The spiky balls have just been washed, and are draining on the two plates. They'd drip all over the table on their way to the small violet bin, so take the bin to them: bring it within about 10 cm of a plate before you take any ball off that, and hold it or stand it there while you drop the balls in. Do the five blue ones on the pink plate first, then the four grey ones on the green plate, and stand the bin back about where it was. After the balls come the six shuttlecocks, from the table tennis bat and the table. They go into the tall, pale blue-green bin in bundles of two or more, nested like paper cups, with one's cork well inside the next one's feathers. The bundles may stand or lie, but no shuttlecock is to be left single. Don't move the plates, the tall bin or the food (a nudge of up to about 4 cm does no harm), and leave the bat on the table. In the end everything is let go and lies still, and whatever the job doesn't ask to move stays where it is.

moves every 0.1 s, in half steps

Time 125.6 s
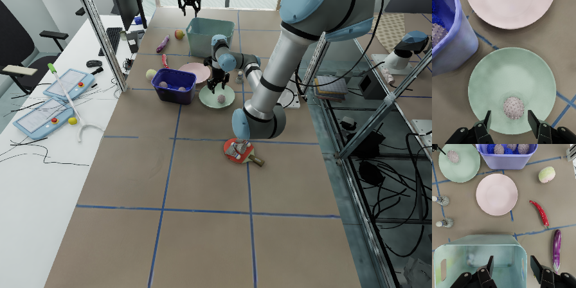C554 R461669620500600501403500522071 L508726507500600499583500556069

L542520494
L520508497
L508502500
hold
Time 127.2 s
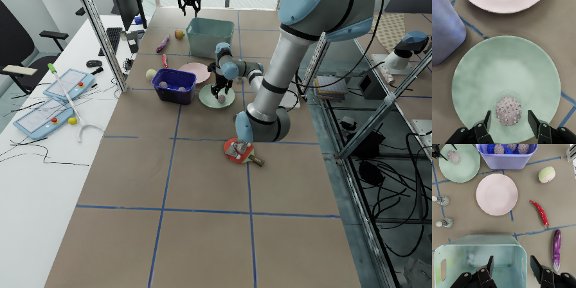C554 R461669620500600501403500522071 L510735507500600501583500556069

L500540496
L500528498
L500518498
L500510498498500500460
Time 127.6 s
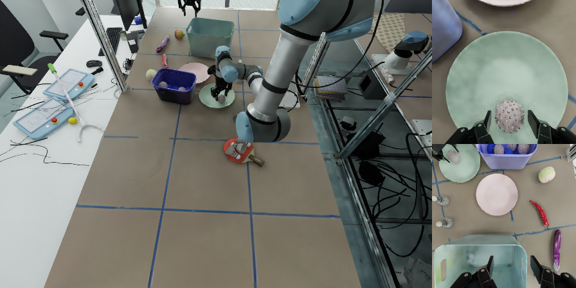C554 R461669620500600501403500522071 L510738507500600501583500556069

L500506498498500500460
L500504500498500500460
hold
L500500502500500500460
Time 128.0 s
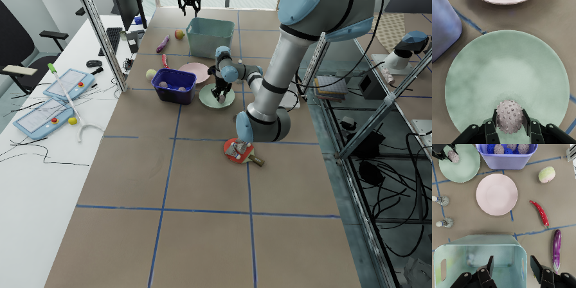C554 R461669620500600501403500522071 L510739507500600500583500556047

L500502500500500500460
L500468500500500500460
L500434500500500500460
L482394505
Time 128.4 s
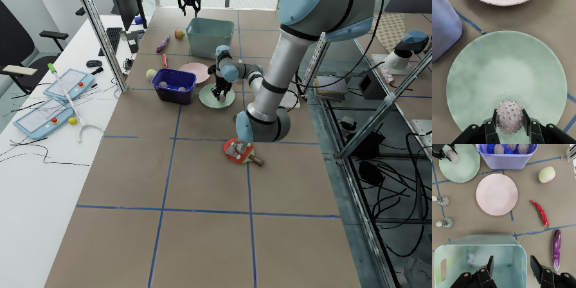C554 R461669620500600501403500522071 L510736507500600499583500556047

L460362510
L427358519
L397362526
L375370533
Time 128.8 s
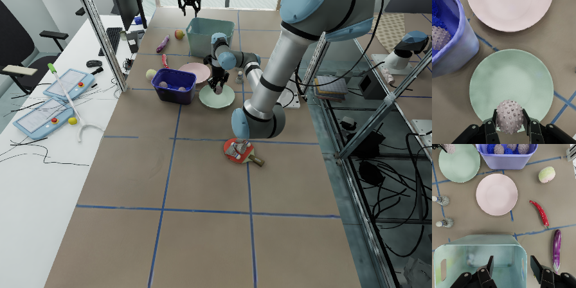C554 R461669620500600501403500522071 L503720509500600499583500556047

L397402528
L389408528
L383408530
L371400535
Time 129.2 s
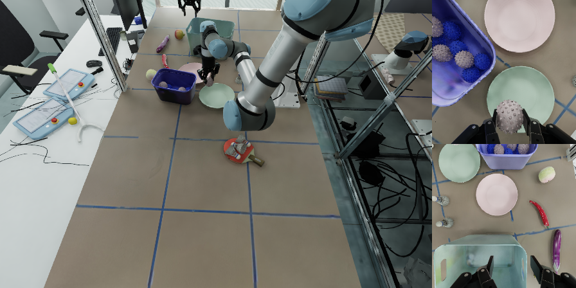C554 R461669620500600501403500522071 L490709513500600500583500556047

L369398535
L373402533
L405426524
L437448516
